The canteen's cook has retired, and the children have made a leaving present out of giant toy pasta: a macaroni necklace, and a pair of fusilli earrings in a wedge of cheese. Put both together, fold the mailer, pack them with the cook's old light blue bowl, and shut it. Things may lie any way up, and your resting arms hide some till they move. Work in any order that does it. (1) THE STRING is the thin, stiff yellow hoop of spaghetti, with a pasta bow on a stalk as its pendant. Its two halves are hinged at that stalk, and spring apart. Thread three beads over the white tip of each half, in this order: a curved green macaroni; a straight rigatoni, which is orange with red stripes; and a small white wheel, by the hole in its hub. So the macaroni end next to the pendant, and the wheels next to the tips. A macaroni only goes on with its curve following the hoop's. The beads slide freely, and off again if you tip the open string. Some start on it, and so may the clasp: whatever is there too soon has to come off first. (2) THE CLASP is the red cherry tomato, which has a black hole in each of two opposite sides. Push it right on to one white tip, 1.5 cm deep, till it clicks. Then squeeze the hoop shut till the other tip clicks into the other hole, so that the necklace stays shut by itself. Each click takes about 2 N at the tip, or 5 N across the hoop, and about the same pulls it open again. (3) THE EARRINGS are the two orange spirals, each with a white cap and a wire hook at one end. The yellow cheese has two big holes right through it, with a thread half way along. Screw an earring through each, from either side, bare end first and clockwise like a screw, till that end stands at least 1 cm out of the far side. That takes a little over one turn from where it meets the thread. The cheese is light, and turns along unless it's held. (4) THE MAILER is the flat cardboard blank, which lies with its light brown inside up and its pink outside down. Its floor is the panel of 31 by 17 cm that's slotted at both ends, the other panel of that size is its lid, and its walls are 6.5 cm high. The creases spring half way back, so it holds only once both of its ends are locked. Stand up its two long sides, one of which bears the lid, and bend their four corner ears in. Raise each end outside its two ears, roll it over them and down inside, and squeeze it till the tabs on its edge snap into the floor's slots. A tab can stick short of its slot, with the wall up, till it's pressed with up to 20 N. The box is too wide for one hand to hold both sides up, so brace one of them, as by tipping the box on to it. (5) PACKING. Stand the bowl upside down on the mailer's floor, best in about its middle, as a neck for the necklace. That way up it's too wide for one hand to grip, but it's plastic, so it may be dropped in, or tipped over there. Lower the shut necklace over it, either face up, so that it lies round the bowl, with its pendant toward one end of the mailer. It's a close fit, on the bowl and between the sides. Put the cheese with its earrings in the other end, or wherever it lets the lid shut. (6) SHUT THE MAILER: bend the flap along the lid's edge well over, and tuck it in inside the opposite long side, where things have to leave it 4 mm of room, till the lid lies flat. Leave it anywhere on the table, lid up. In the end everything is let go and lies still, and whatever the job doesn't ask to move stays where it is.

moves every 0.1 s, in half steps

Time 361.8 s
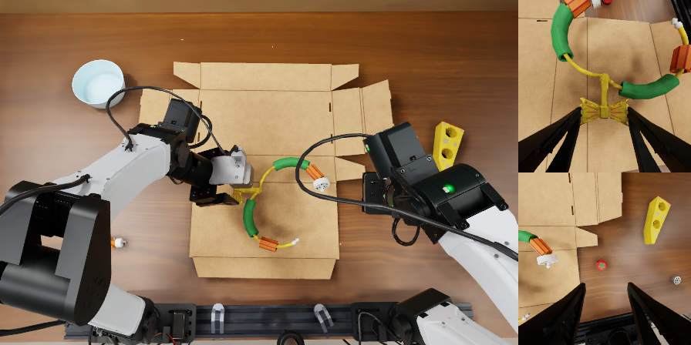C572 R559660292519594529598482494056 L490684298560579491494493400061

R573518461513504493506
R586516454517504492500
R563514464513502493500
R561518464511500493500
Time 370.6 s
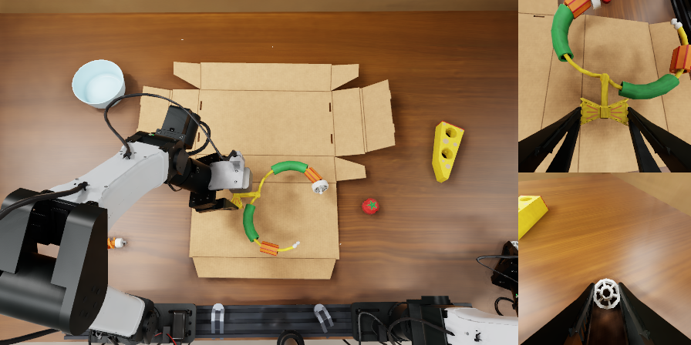C572 R637696271531556577593500463032 L490685295561579493498492400061

R493440504497502503494 L490492469501474504490
R495422505495502497494 L492494475499478504490
R485430514484504500494 L494498483499484504490
R463450524471508509504 L498500492501492504490
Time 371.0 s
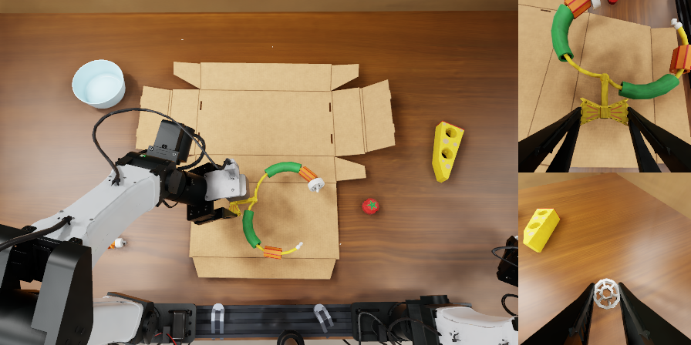C572 R632686273526562574593504464032 L488684291561580499509491401061

R448464529464512513500
R448474525460518514500
R475486508469520510500
R477488506471524509500
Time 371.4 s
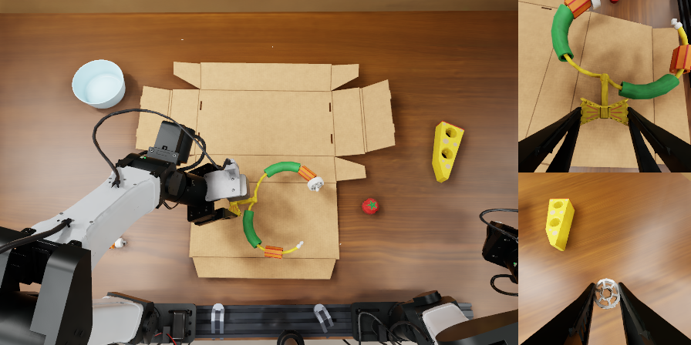C572 R621683279520577561592505462032 L488684291560580499510491401061

R464488511470522512500
R464486513475520508500
R466482514475522506500
R456486515474522511500
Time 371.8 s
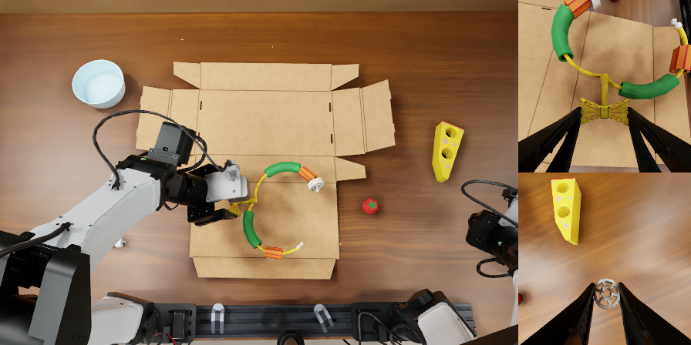C572 R611682283514587547591507459032 L488684291559580500510493401061

R454484515475522508500
R452482516477524508500
R448482515477524508500
R442482516477524508500
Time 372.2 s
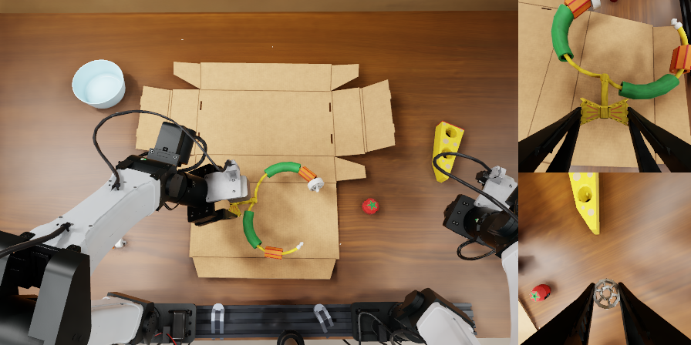C572 R598681286508594532589508456032 L488684291559580500510493401061

R467488510484522504500
R464492505484522504500
R451492502481520507500
R434490508478518510500
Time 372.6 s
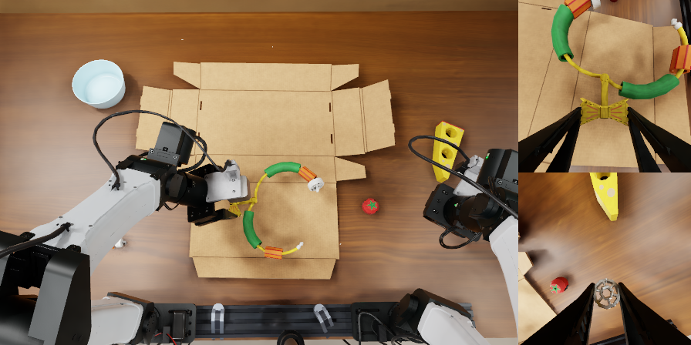C572 R589680287505598522587507451032 L488684291559580500510493401061

R457490509487518505500
R454492507487518505500
R444492499483516506500
R428492499480516509500
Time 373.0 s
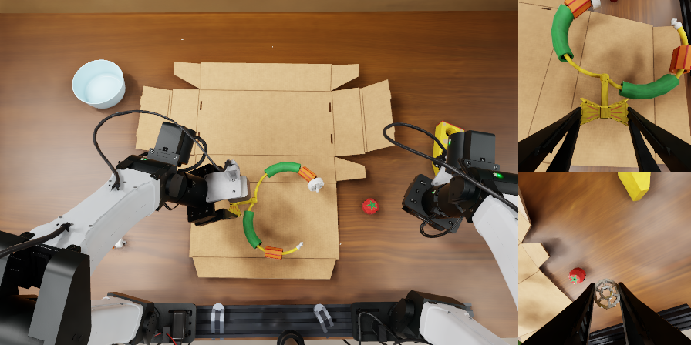C572 R577680288499600509585505447032 L488684291559580500510493401061

R451492502487516505500
R448494498485516508500
R438494492482516511500
R421494489479514515500
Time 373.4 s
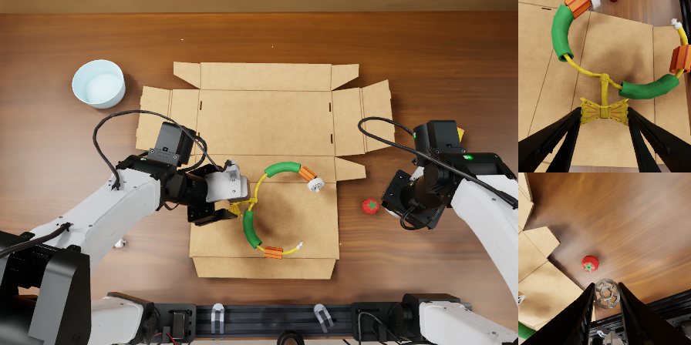C572 R567679288496600498583502444032 L488684291559580500510493401061

R441494494486514512500
R437494489483514514500
R430494482477514516500
R421494478476512518500
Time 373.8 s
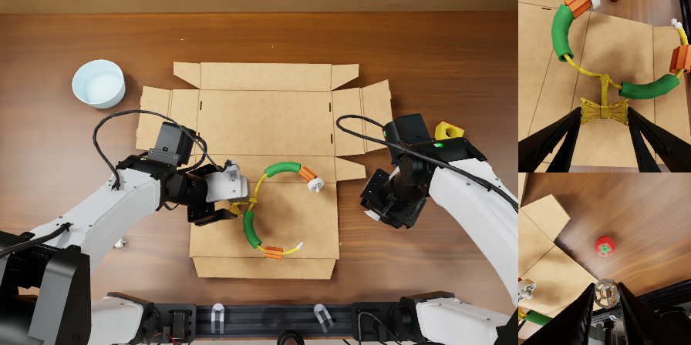C572 R558679286491599489581501441032 L488684291559580500510493401061

R416494475472514521500
R413494472468516522500
R426496475472514521500
R427498473472516521500
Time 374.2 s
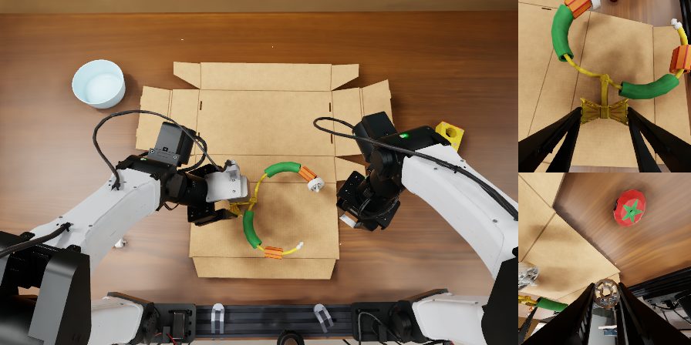C572 R544680282480595474577499437032 L488684291559580500510493401061

R431498470472514521500
R433500469472512519500
R448506472479510515500
R461510477486508512500
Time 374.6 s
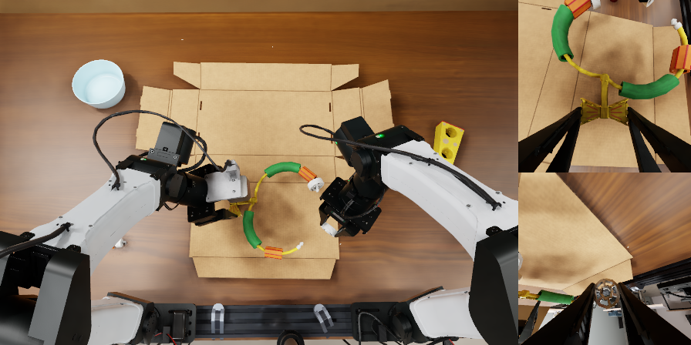C572 R535681278472589464575497434032 L488684291559580500510493401061

R472514480492506508500
R483518473491504504500
R490520469490504500500
R493520471490504500500
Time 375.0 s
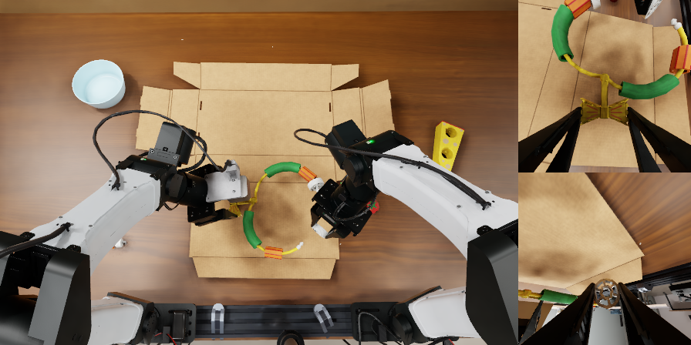C572 R531683277469588465574499433032 L488684291559580500510493401061

R495518470490502500500
R497518470490502500500
R495518472490502500500
R498514476492502500500
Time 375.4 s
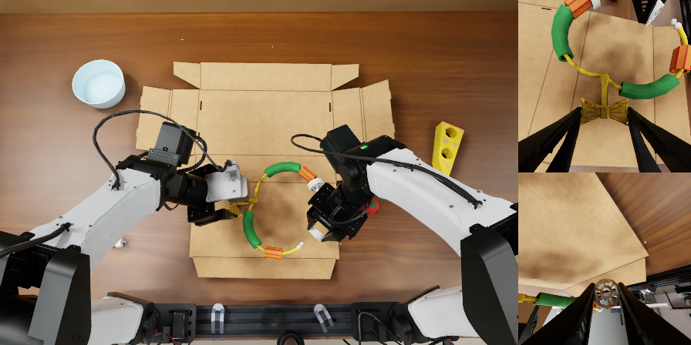C572 R529685276469588464574498432032 L488684291559580500510493401061

R503510477492502500500
R505506478494502499500
R505506480494500499500
R504506483494500501500
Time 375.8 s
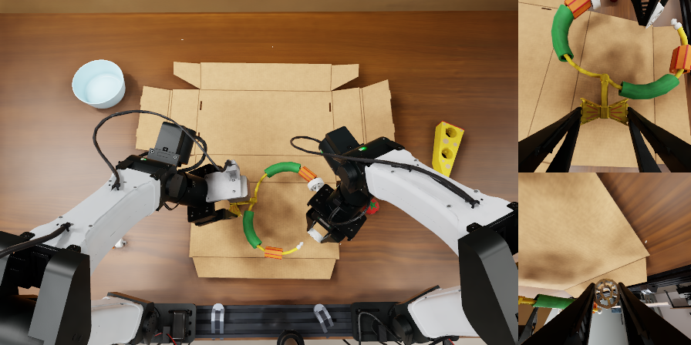C572 R529686276469588463573498432032 L488684291559580500510493401061

R504504483
R503504487
R502500491
hold
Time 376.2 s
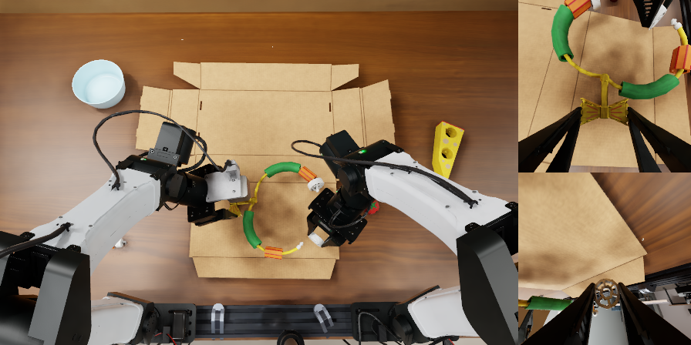C572 R530686274468587461573496432032 L488684291559580500510493401061

hold
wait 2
R486476510505502505500
R472452519511506510500
R468456514510506508500
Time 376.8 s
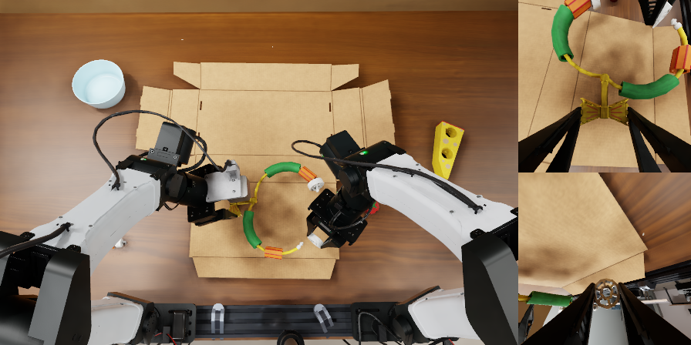C572 R529685273467586462573497432032 L488684291559580500510493401061

R468468514509504504500
R477482508
R482486513
R487486515504504501500
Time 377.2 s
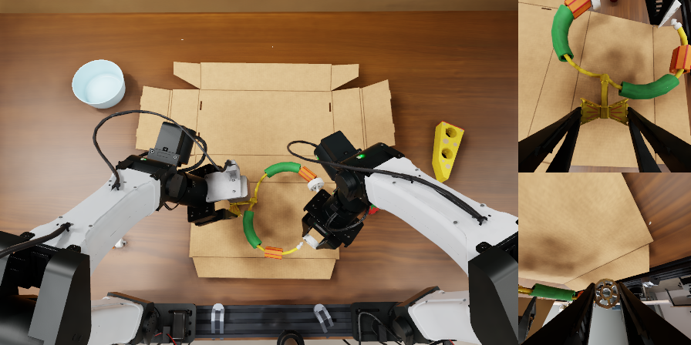C572 R526683272466587463573499431032 L488684291559580500510493401061

R488486517505504503500
R488486517507502502500
R488486517507502502500
R491488515
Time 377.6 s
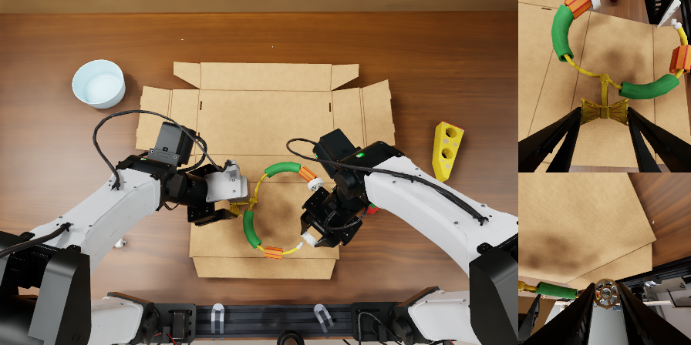C572 R525682274465587464572500431032 L488684291559580500510493401061

R494492510
R497496505
hold
hold
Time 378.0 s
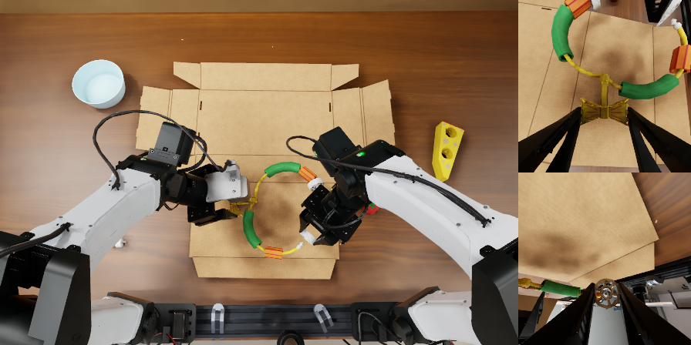C572 R525681274465587465572501430032 L488684291559580500510493401061

hold
R495500497
R492500494498500500500
R494500491
R494502491498500499500
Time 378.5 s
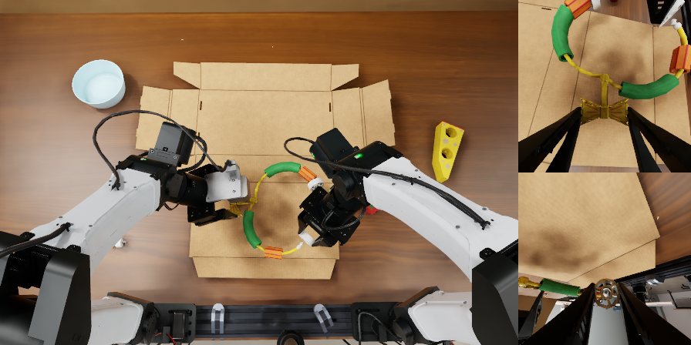C572 R524681273465587465572501431032 L488684291559580500510493401061

R491502490497500497500
R491502488
R494504491
R497504495
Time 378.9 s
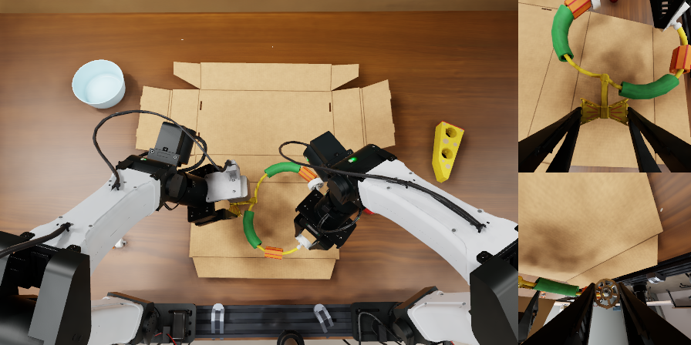C572 R522681272466587464572500431032 L488684291560580500510493401061

R499504496
R501502496
R501502496
R501502496
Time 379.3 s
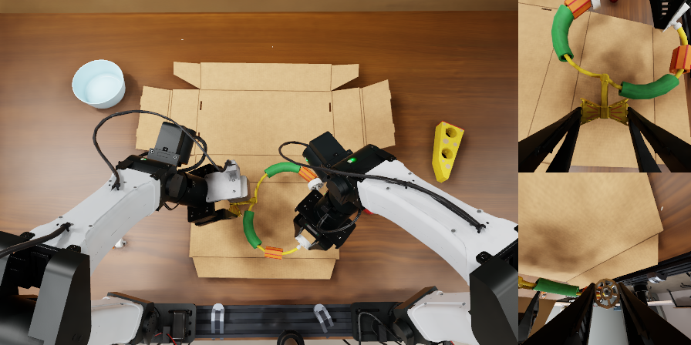C572 R522681272466587464572499431032 L488684291560580500510493401061

R501502496
R501502496
R501502498
R501502498
R501502498
R501502498
R501502498
R501502498
R501502498
R501502498
R501502498
R501502498
R501502498
R501502498
R501502498
R501502498
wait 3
R497500495498498499500
R491500490
R489502490
R487502491499508496500
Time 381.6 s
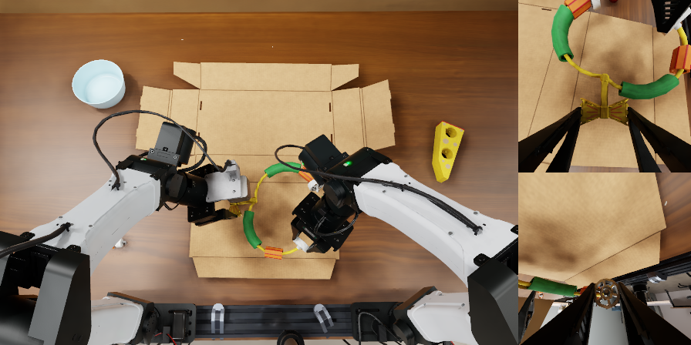C572 R521681271467587464573499432032 L488684291560580500510493401061

R489502488499516494500
R489500488499524494500
R492498492499522494500
R497500495497516495500
